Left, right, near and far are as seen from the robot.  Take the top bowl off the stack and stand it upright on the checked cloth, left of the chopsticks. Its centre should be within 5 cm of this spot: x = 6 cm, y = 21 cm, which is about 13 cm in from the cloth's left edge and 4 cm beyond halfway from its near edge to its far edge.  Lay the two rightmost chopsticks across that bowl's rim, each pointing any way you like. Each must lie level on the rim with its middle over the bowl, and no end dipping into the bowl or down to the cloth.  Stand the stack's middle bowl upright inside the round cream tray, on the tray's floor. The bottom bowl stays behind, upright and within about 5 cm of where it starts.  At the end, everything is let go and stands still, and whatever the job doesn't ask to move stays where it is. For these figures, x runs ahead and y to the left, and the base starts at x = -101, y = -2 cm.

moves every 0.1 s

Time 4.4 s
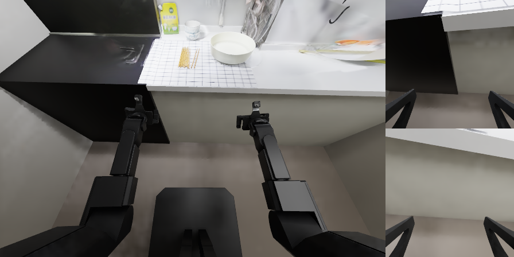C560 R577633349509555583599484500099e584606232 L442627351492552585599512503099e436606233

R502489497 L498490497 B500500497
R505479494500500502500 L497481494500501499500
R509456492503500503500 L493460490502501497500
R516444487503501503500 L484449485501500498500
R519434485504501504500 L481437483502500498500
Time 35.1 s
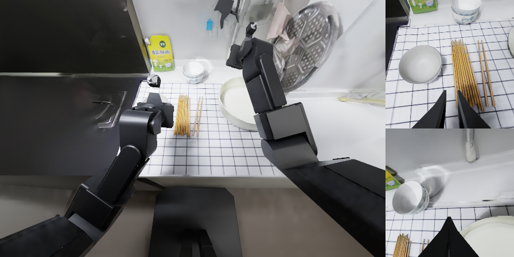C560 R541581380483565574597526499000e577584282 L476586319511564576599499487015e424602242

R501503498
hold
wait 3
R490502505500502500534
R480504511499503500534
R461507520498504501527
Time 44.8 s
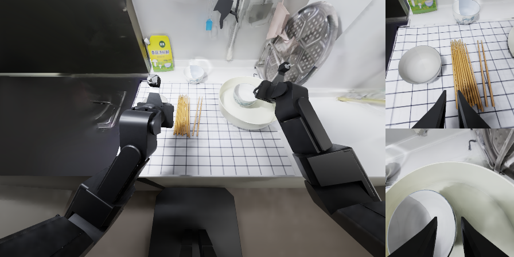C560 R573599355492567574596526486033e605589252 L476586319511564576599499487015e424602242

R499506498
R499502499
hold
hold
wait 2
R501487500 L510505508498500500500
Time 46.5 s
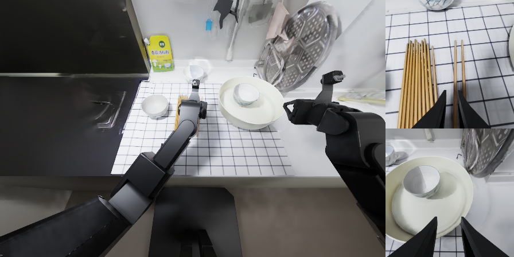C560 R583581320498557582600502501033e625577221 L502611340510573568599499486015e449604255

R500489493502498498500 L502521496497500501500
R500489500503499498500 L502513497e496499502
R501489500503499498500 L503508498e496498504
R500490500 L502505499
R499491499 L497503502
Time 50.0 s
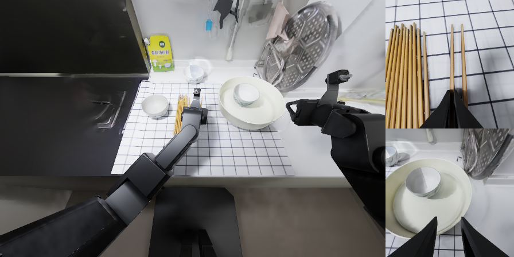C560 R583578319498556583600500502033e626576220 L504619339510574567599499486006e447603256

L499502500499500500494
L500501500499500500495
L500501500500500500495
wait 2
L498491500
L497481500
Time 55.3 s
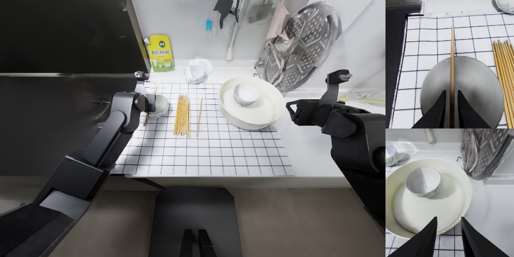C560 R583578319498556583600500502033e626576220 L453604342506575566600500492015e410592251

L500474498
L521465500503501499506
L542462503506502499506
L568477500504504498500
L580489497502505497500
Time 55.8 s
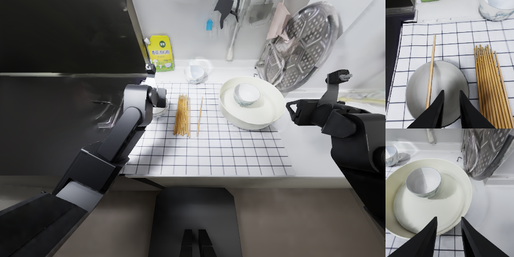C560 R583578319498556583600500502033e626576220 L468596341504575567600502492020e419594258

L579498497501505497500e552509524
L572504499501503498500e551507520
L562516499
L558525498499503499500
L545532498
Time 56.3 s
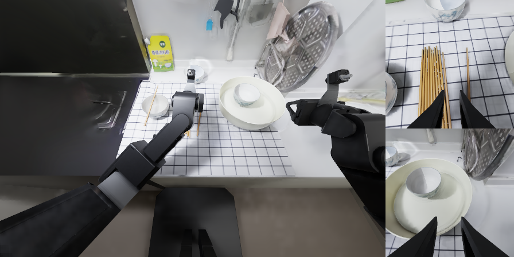C560 R583578319498556583600500502033e626576220 L501601340510573568599499487020e442599264

L535537497
L519534497
L509529498
L500520500
L499513500
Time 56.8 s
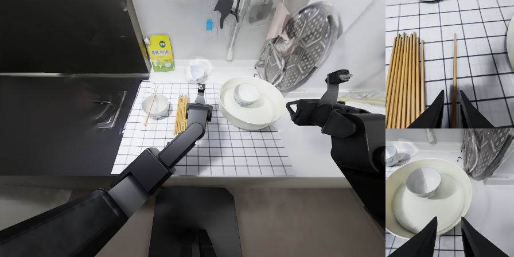C560 R583578319498556583600500502033e626576220 L507614339508574567599500487020e448601261

L499505500
hold
hold
hold
hold
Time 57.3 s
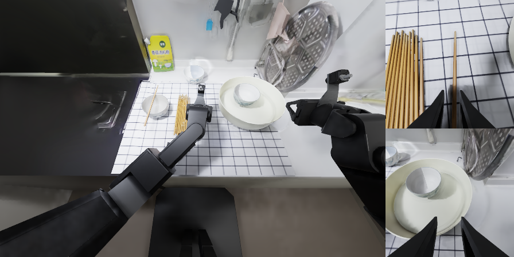C560 R583578319498556583600500502033e626576220 L508615339509574567599500487020e448601260

hold
hold
L501504500
L502507500500501500500
L502511499
L501510499
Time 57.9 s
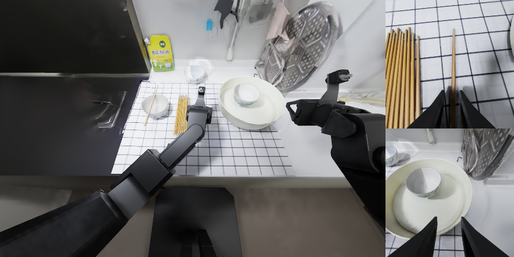C560 R583578319498556583600500502033e626576220 L508617339509574567599500487020e448602260

L500509499
L501507500
L500504500e498498504
Le498498505
hold
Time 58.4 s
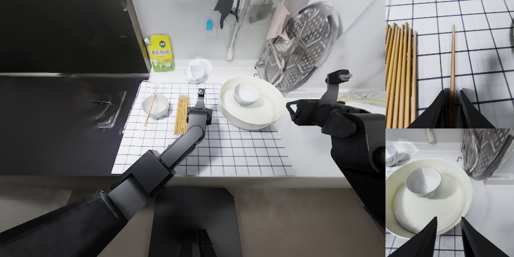C560 R583578319498556583600500502033e626576220 L508619339510574567599498487021e448602259

hold
L500501501500501501479
L500501501499501501479
L500501500499500501490
L500501500500500500495
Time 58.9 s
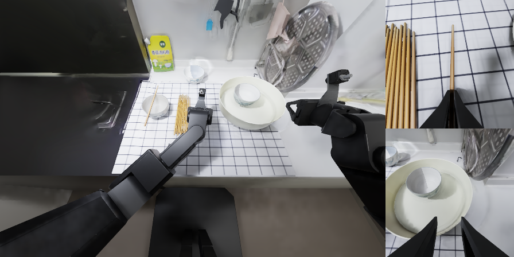C560 R583578319498556583600500502033e626576220 L509619339510574567599499486006e448601260

L499501500500500500495
L499500501500500500495
L499501501
L498501500
L498501500
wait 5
L497488500
L496476501
L488456502
L483439504504500498495
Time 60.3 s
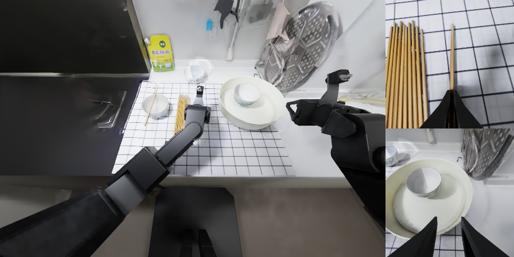C560 R583578319498556583600500502033e626576220 L505614338508578562599501486006e444600262

L463437509507499497495
L445447509507498497495
L430463506504497498495
L430467506505497499495
L440477505505497499495
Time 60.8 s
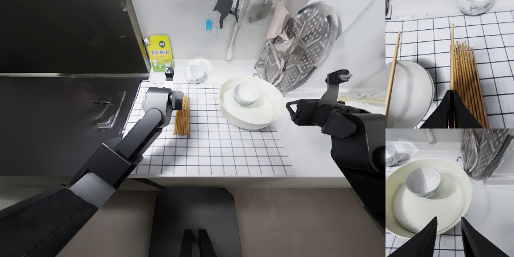C560 R583578319498556583600500502033e626576220 L476599341506576564599500490006e423594263

L449489503504498498495
L462500500503498498495
L470505498
L488503498
L496501499
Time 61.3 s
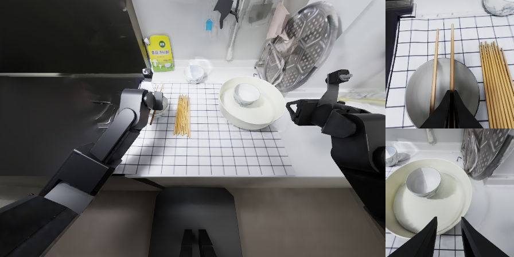C560 R583578319498556583600500502033e626576220 L461601342506575566600500492006e411591256

L502498500e498498501
L503498499e498498502
L502497500
L503495501
L503495501
L503495501
L503495501
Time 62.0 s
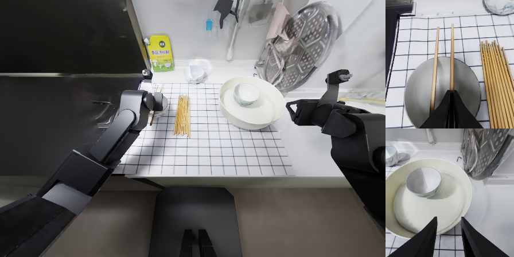C560 R583578319498556583600500502033e626576220 L461602342506575566600499492006e410591256

L503495501
L503497500
L502498500
L502498499
L501498499
L502498499
hold
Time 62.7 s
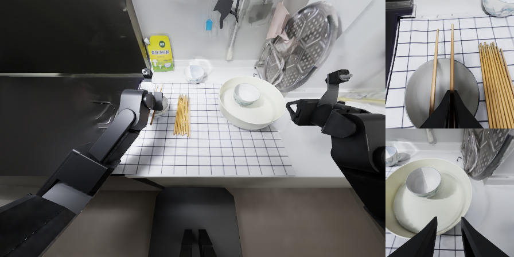C560 R583578319498556583600500502033e626576220 L461601342506574567600499492006e410591256

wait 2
L500504500
L501508500500500501495
L500511499
L500513498
L498513498
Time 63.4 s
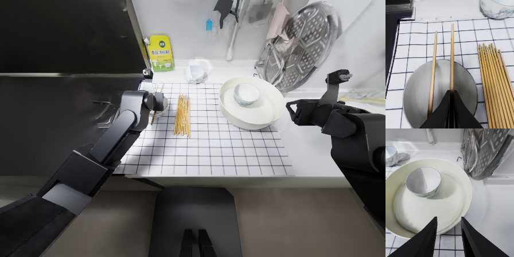C560 R583578319498556583600500502033e626576220 L461601342506573568600499491006e410591255

L498511499
L499509499498499501514
L499509499498499501511
L499509499498499501509
L499509499
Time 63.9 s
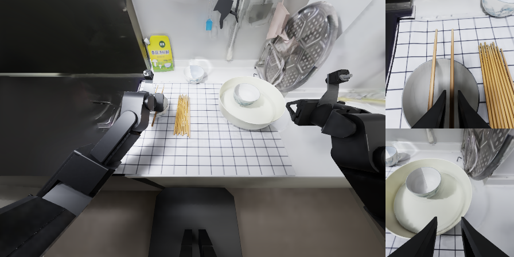C560 R583578319498556583600500502033e626576220 L461602342506573568600500492015e410591255

L499507499
L500504500
hold
hold
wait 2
L500486499
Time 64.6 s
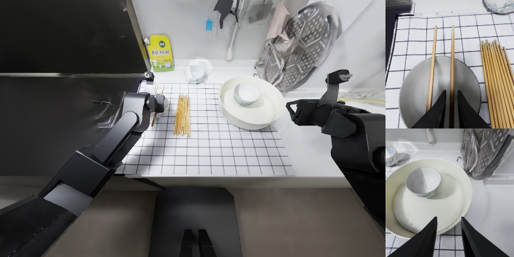C560 R583578319498556583600500502033e626576220 L461604342505574567600500492015e411591255

L500473498
L496456490505500499540
L490446481510500499540
L478453460513498499540
L468462446515496499521
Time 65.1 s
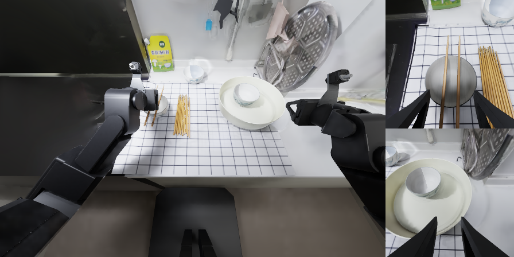C560 R583578319498556583600500502033e626576220 L456589331502569573600500497063e405589251

L471471441513497499510e464491447
L474469447513497499500e468487452
L482471462511498500500
L488479470507499499500
L494485486505500499500
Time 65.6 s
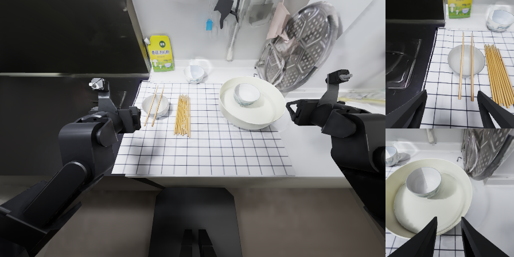C560 R583578319498556583600500502033e626576220 L446581312498558581600499502069e395587232

L495489494503500501500
L498492499
L499492499
L499493499
L499493499
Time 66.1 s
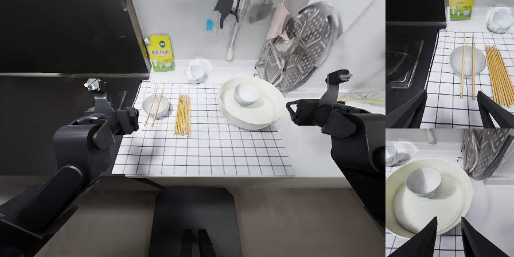C560 R583578319498556583600500502033e626576220 L446580311498557582600500503069e394586231

L499494499
L499496500
L499497500
hold
hold
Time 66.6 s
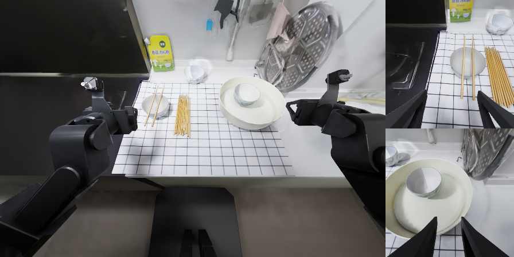C560 R583578319498556583600500502033e626576220 L445579311498556583600500503069e394586231

hold
hold
hold
hold
hold
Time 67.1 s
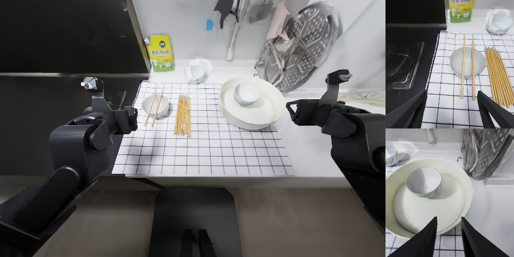C560 R583578319498556583600500502033e626576220 L445579311498556583600500503069e394586231

hold
hold
hold
hold
hold
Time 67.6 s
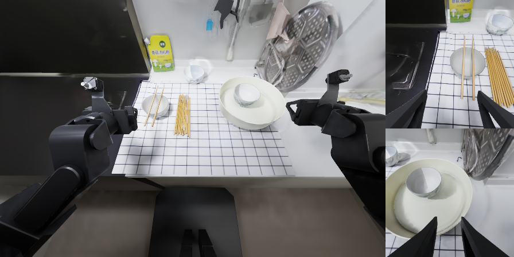C560 R583578319498556583600500502033e626576220 L445579311498556583600500503069e394586231

hold
hold
hold
hold
hold
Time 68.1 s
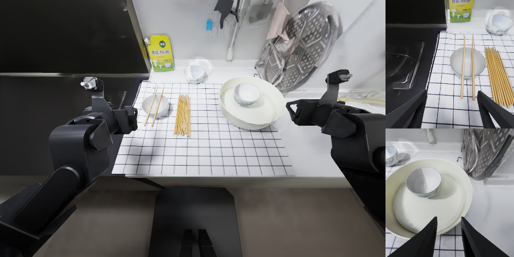C560 R583578319498556583600500502033e626576220 L445579311498556583600500503069e394586231

done
